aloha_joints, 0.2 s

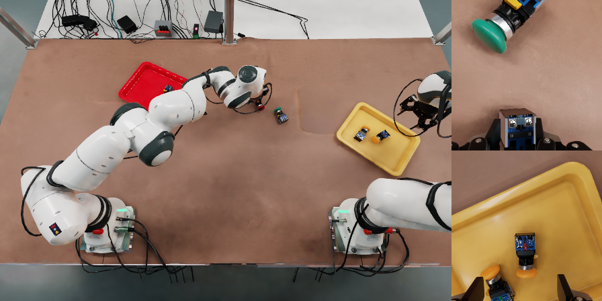R joints -19 -10 -12 -149 0 140 32, 371 -741 170, 0 0 -100, -88 -48 0, 72. L joints -51 69 2 -54 8 144 -79, 569 -135 27, 31 -24 -92, 34 -88 34, 37. Camera -76 14 1034, 34 1 -94, 1 -100 -1
[-0.896, 1.197, 0.031, -0.941, 0.131, 2.517, -1.377, 0.42, -0.327, -0.173, -0.217, -2.605, -0.009, 2.439, 0.555, 0.82]

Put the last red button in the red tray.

[-0.877, 1.147, 0.003, -0.972, 0.118, 2.496, -1.346, 0.00, -0.327, -0.173, -0.217, -2.605, -0.009, 2.439, 0.555, 0.83]
